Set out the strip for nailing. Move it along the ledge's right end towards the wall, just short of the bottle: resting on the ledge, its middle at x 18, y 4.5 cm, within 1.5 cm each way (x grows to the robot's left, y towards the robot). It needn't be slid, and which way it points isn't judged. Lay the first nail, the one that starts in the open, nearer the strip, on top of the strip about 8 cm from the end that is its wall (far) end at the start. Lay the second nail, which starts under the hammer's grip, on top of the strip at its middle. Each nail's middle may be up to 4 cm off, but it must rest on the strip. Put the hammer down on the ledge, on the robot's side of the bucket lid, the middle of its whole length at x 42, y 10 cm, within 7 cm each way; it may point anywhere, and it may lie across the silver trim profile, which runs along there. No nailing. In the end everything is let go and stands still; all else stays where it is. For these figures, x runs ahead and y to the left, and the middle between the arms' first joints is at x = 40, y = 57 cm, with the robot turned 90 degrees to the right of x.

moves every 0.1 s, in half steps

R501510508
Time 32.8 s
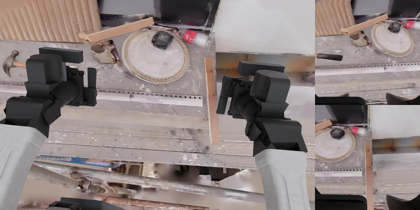C562 R557643327506563577600502491073 L448644337510565575599500487074

R500520516
R501544538496498501500
R503572554492498499500
R504610576486498500493
R505630586486496500493
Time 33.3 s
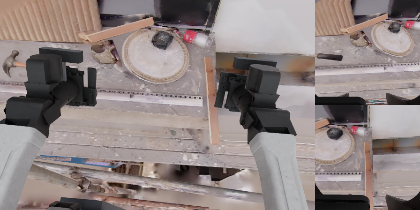C562 R558651336505565576600502491066 L448644337510565575599500487074

R504632596490496499492
R505626602494494497500
R504600604496494497492
R504576606497494496500
R501560601500494498500
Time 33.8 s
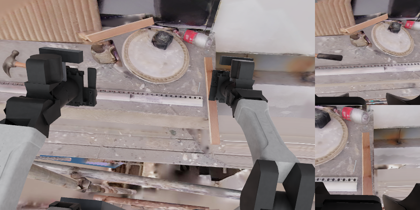C562 R559675352505573568600501491057 L448644337510565575599500487074

R500554595504494497500
R499558567504494497500
R496568545500494498500
R493558521498494498500
R494544513500494498500
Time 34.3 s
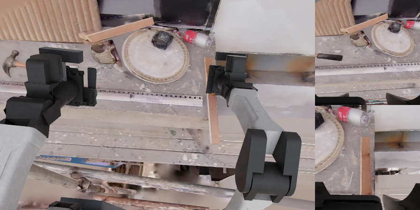C562 R561685365505572569600501493057 L448644337510565575599500487074

R493528507
R492524503
R491530495494496499500
R493532491492496499500
R493532491492496499500
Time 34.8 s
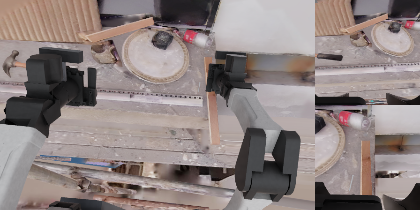C562 R560684367505570572600500493057 L448644337510565575599500487074

R493532491492496499500
R493530491492496501500
R495522491494498501500
R497512492
R499504496
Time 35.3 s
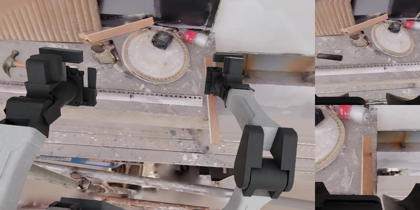C562 R560688366504572569600500495057 L448644337510565575599500487074

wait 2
R498510502
R495518509
R494532515500498500500
R492540519
R495534521
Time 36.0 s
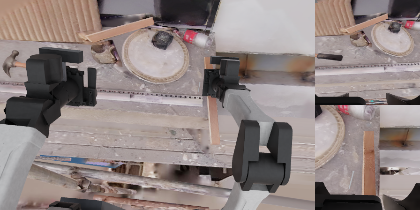C562 R558694367503574568600500496057 L448644337510565575599500487074

R498516518
R500508516
R504504516506500499500
R504510514
R503516508
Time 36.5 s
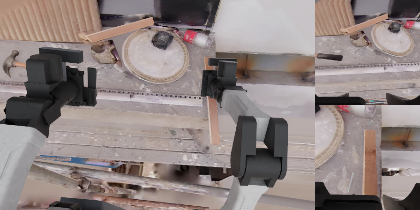C562 R558697369503573568600500496057 L448644337510565575599500487074

R505516505
R504514503
R505514505
R505508505
R505504505
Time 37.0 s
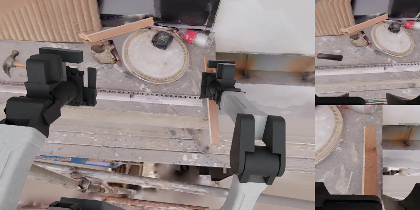C562 R558701369502573568600500496057 L448644337510565575599500487074

R505500505
R505498505
R505498505
R504500503
R504500503
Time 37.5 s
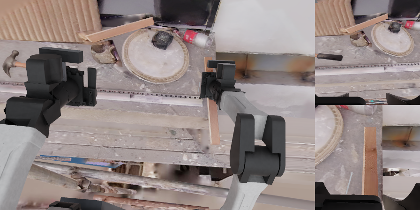C562 R558700369503573569600500496057 L448644337510565575599500487074

R504500501
hold
hold
R500500500500500500460
R500500500500500500460
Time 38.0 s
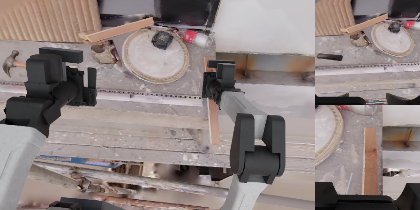C562 R558700369502572569600500497037 L448644337510565575599500487074

R500500500500500500460
R500500500500500500470
R502500500500502500471
R502500500500502500471
R502490500
R500480500
R505464507
R508452517500504500490
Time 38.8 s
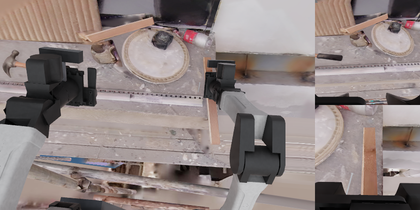C562 R558700369502572569600500497030 L448644337510565575599500487074

R514454532500506500490
R520460546502508500490
R522476544502508500490
R521496525500508500490
R518506512498508500490
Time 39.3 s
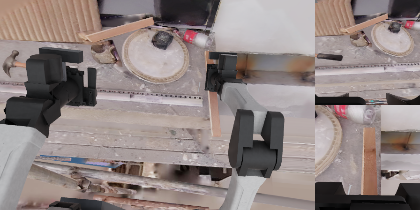C562 R559698376503573568600500496030 L448644337510565575599500487074

R513504510500508500490
R510498513502508500490
R510494515506508501490
R510496515506508501490
R510496513506506499490
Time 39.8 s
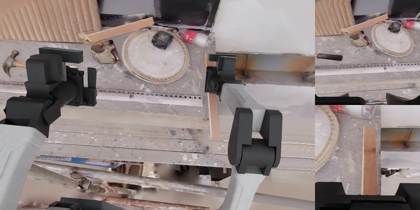C562 R560700375503574567600500495030 L448644337510565575599500487074

R510498513506506499490
R510502513506506499490
R510502513506506499490
R510502513506506499490
R510502513506506499490
R510502513506506499490
R509502511504506499490
R507502507
R506502503
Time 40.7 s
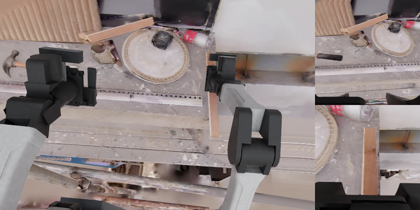C562 R560700377504572569600500494030 L448644337510565575599500487074

R504502501
R504502501
R504502501
R504502501
R504502501
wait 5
R504500499498502500527
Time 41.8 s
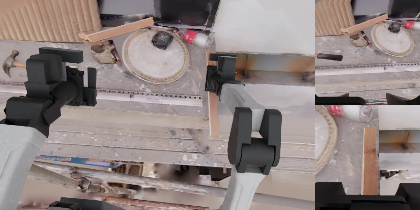C562 R560700377505572569600500493030 L448644337510565575599500487074

R504496499498502500527
R504496499500502500526
R500500500500500500506
R500500500500500500500
hold
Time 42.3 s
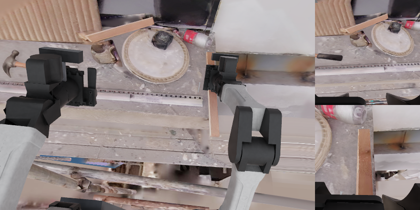C562 R563701378508571570599500489055 L448644337510565575599500487074

R497500496
R495500495
R495500493
R493500491496496501500
R493500491496496501500
R493486493496496501500
R493470493
R493452493
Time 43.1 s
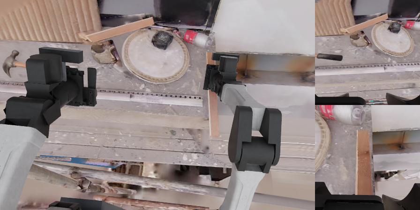C562 R563701378508571570599500488055 L448644337510565575599500487074

R493436493
R493410495
R492384497
R476368489508498499495
R463360479510502499495
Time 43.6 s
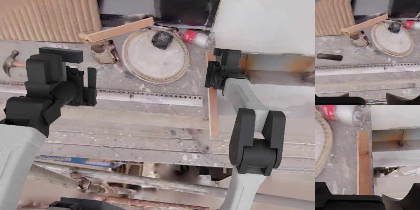C562 R563693376509574567599499488051 L448644337510565575599500487074

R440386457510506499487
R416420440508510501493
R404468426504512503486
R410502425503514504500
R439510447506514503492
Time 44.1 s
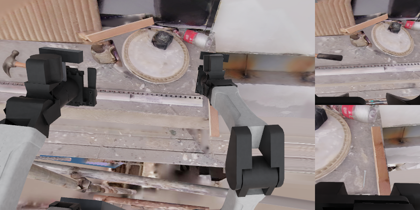C562 R547689364512575565599498485030 L448644337510565575599500487074

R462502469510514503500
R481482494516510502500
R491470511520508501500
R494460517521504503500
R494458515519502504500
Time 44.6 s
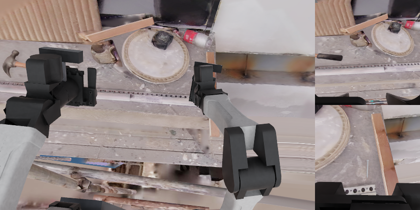C562 R545695360515575565598498480030 L448644337510565575599500487074

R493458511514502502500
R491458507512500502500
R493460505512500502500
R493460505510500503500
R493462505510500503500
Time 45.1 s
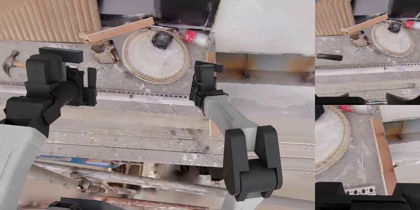C562 R545692361515572567598499479030 L448644337510565575599500487074

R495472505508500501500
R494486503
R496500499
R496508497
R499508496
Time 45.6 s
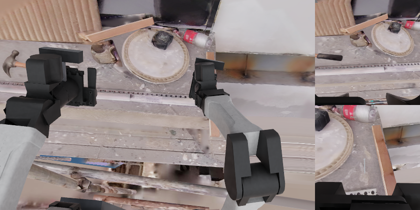C562 R544689362515570570598500479030 L448644337510565575599500487074

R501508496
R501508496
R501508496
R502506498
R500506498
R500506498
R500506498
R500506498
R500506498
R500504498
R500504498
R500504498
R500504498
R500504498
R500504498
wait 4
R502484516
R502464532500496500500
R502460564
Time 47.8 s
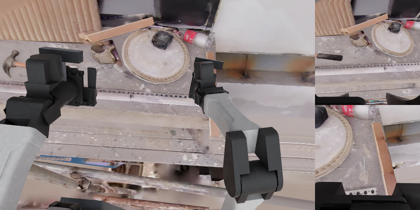C562 R544689363515572568598499479030 L448644337510565575599500487074

R503458588506492501500
R502472580504490501500
R510512563500490502500
R517538550498492500500
R516546546498492500500
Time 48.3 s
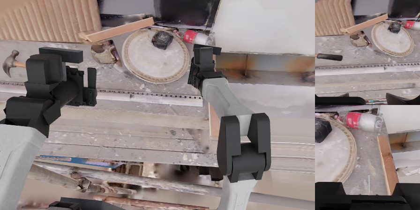C562 R544690377513572569598500482030 L448644337510565575599500487074

R511542539502492500500
R505524536508494501500
R503508536514494502500
R503500536514496502500
R502504530512496502500
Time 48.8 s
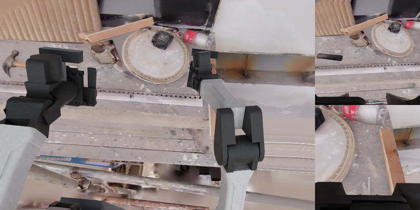C562 R544698379512573568599500483030 L448644337510565575599500487074

R503510522508496501500
R504512518508496501500
R504512516508496501500
R504514514506496501500
R504514516506496501500
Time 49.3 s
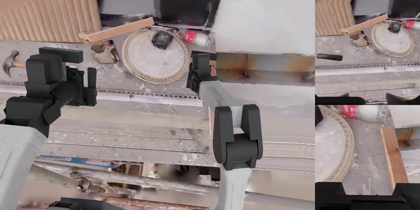C562 R544701380512572569599500483030 L448644337510565575599500487074

R504510516506496501500
R504510516506496501500
R504510512
R503510510
R505510507
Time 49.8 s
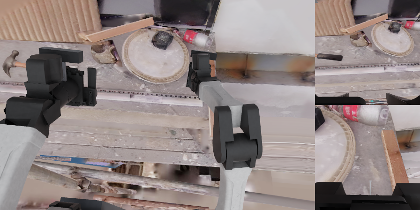C562 R544701382511570571599501484030 L448644337510565575599500487074

R506510503
R506510501
R506510499
R508510497
R508510497
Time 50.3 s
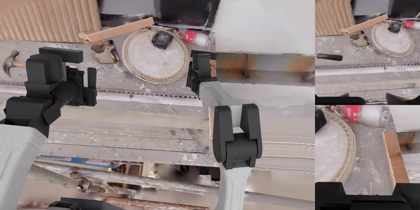C562 R543701382510569572599501485030 L448644337510565575599500487074

R508510497
R507510495
R507510495
R507510495
R505510495
R507510495
R507510495
R507510495
R507510495
R507510495498502498470
R505510495498502498470
R501510496496500501483
R493510491
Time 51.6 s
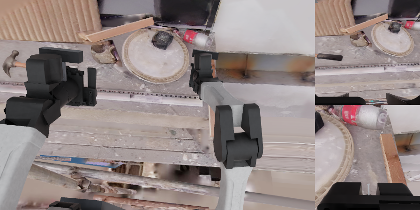C562 R545701383511568573599501484002 L448644337510565575599500487074

R492510487494500501500
R494510489494500501500
R494490489494500501498
R496468488494500501498
R501436492494500501498
R503402496494500501498
R518372516
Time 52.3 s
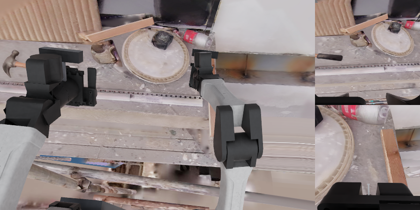C562 R545700381510573567599500485002 L448644337510565575599500487074

R532342542508500501498
R558352573514502500498
R578390585514502498498
R578448575
R569492551496498497498
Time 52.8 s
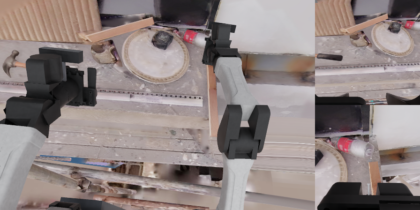C562 R557682397512569572598502482002 L448644337510565575599500487074

R544510531494496497498
R525502523498494498498
R510488517506494497498
R505476520512496498498
R501474520516496498498
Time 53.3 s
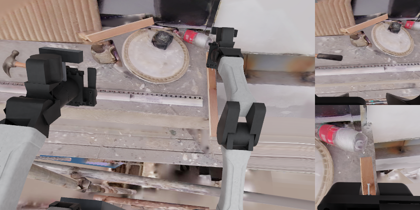C562 R562693397510575565599501483002 L448644337510565575599500487074

R501480522516498498498
R503474524518498496498
R504460530522498495498
R504454532522500495498
R504454530520500497498
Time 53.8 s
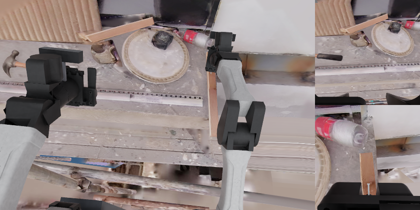C562 R561697397510576565599501484002 L448644337510565575599500487074

R504452530520500497498
R504452528518500498498
R503454526518500498498
R503454526516500498498
R503456522516500496498
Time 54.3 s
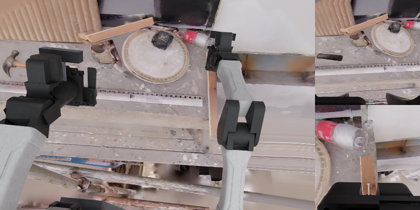C562 R562697398510574567599501484002 L448644337510565575599500487074

R502458518512500496498
R502462514510498499498
R501466508508498499498
R501466506506500499498
R501468506
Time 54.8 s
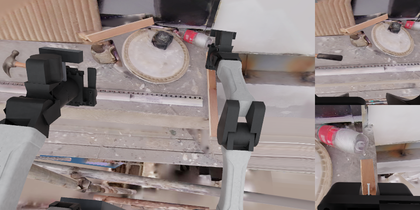C562 R562695400510572569599501485002 L448644337510565575599500487074

R501472504
R500478502
R500488498
hold
R499508496
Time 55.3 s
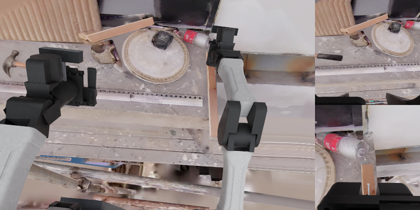C562 R562690401510569571599501485002 L448644337510565575599500487074

R499510494
R499510494
R499510496
R500508498
R500508500
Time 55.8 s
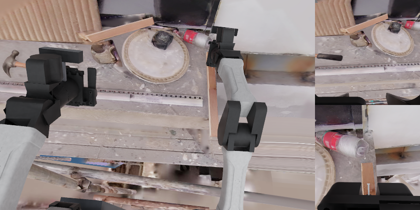C562 R562691400510570570599501485002 L448644337510565575599500487074

R500506500
R500506500
R500508500
R500508500
R500512500
R502518502
R504524501
R504530501
R506536503
R506540503
R506546501
R508554501
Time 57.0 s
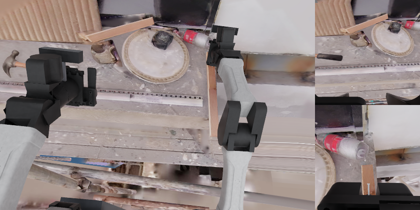C562 R562690401510569572599501485002 L448644337510565575599500487074

R508554497
R508554497
R507554495
R507554493
R507554493494500501498
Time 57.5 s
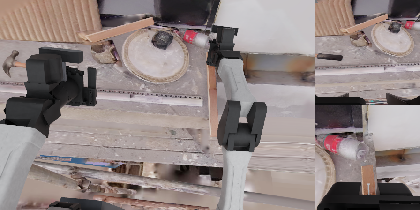C562 R562691402510568572599501485002 L448644337510565575599500487074

R507552493494500501498
R507546493494500501498
R504528497
R500508500
hold
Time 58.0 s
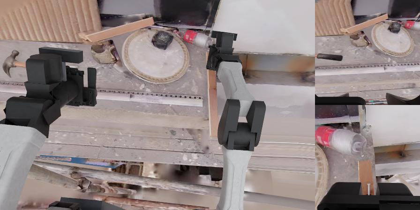C562 R563697401511570570599501484002 L448644337510565575599500487074

hold
hold
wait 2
R500498500500500498524
R498498500500500500524
R498498500500500500520
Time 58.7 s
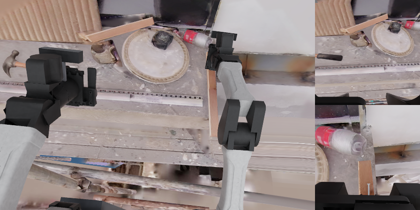C562 R563697401511570571599501484027 L448644337510565575599500487074

hold
hold
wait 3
R500480500 L491506507498496498500
R500460500 L482510514498490498500
R502426498 L458522532493478495500
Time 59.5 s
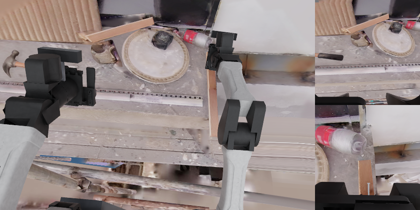C562 R563696401511571570599501484026 L447645338509565575599499489074

R502392500 L440534548489468491500
R508384481 L416548569488454485500
R513392460 L404554583487446481500
R528422418492502501500 L393554591491438477495
R543430394494506501500 L389552595495436474495
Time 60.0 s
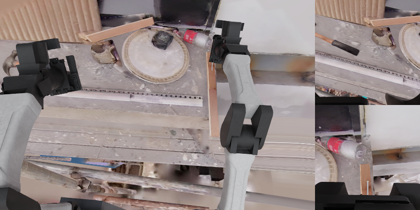C562 R564682395510572569599501484026 L429656350493574567597490520069

R556430376498508498500 L389550595499434474500
R565424377506508497500 L389550593502432471500
R566426385514506496500 L389552595506430471500
R564434389516504498500 L389556593508430471500
R562446389516504498500 L387550593510428470494
